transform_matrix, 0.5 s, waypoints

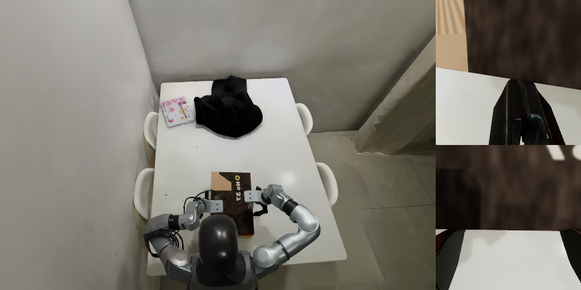R 263 -161 102, 1 37 -93, 100 -5 -1, 82. L 286 40 102, 44 -34 -84, -88 5 -48, 0. Camera -94 23 1164, 54 -3 -84, -4 -100 1
right matrix: 0.053 0.999 0.011 0.263 0.929 -0.053 0.367 -0.161 0.367 -0.010 -0.930 0.102; gripper: 0.082
left matrix: -0.201 -0.877 0.436 0.286 -0.941 0.049 -0.336 0.040 0.273 -0.477 -0.835 0.102; gripper: 0.000

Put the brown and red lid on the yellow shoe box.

right matrix: 0.045 0.999 0.007 0.263 0.928 -0.045 0.369 -0.175 0.369 -0.011 -0.930 0.126; gripper: 0.081
left matrix: -0.214 -0.875 0.434 0.286 -0.938 0.060 -0.342 0.055 0.273 -0.480 -0.833 0.125
